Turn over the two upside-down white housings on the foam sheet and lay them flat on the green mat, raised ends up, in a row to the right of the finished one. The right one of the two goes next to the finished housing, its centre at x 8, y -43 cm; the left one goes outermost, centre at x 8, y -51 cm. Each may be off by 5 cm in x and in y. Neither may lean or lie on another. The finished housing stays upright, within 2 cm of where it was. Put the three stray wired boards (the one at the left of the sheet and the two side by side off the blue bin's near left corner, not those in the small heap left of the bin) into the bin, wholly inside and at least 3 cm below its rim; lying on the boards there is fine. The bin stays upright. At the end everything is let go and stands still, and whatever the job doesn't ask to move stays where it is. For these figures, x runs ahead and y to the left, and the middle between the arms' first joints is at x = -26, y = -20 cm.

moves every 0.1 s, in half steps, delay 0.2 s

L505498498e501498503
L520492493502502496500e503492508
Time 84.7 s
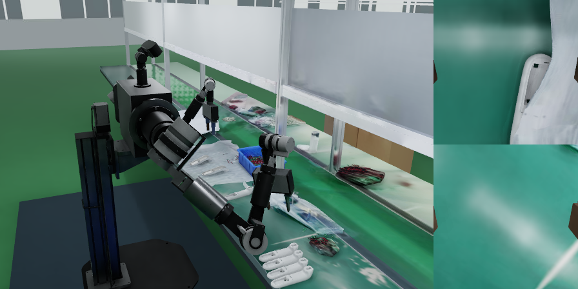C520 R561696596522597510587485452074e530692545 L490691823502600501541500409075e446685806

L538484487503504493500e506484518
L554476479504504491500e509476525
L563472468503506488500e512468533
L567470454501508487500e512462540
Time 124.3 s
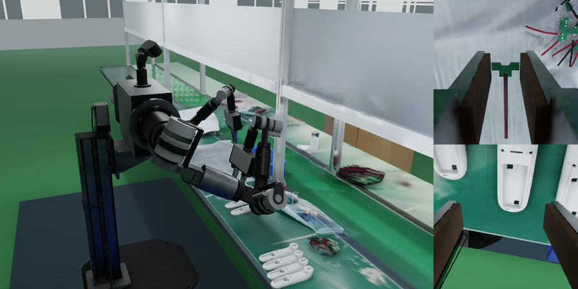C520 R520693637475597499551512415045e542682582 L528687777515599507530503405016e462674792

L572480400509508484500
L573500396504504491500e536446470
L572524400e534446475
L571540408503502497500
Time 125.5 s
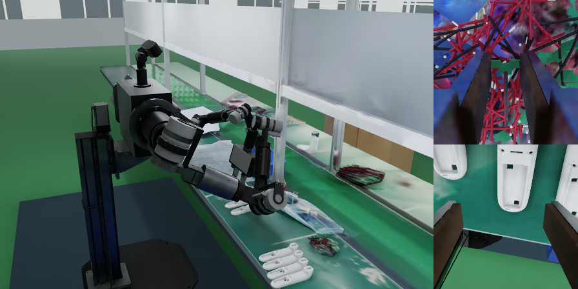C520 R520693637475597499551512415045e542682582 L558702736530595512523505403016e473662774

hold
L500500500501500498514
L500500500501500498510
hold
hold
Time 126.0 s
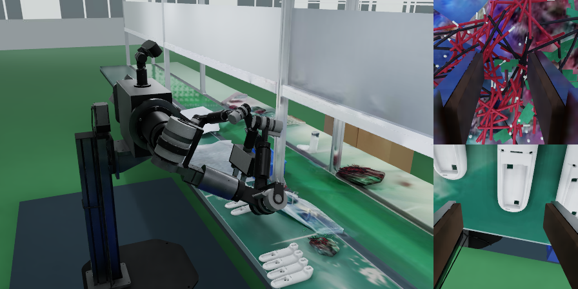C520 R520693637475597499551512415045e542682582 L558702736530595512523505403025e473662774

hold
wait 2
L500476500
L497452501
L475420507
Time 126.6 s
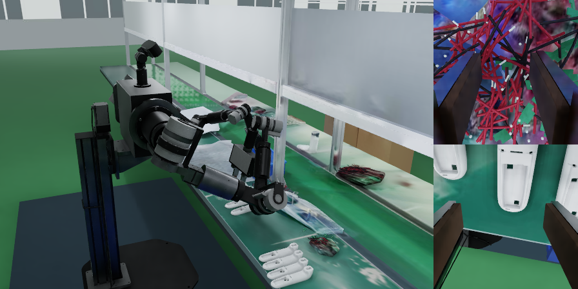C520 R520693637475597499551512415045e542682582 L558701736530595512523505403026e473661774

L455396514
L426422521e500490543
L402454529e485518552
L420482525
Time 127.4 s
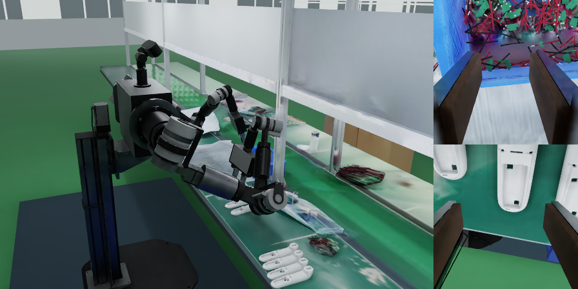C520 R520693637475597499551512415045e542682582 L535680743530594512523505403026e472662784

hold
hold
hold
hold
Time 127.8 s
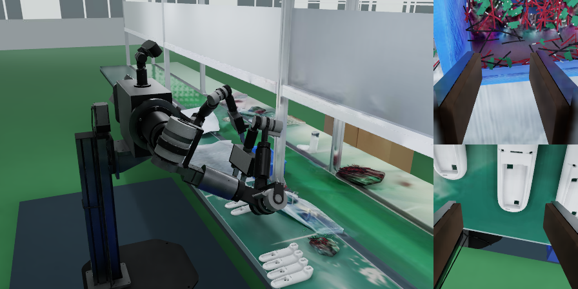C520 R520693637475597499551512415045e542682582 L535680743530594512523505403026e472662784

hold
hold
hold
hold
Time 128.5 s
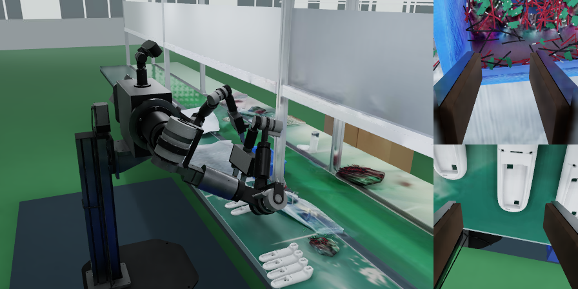C520 R520693637475597499551512415045e542682582 L535680743530594512523505403026e472662784

done
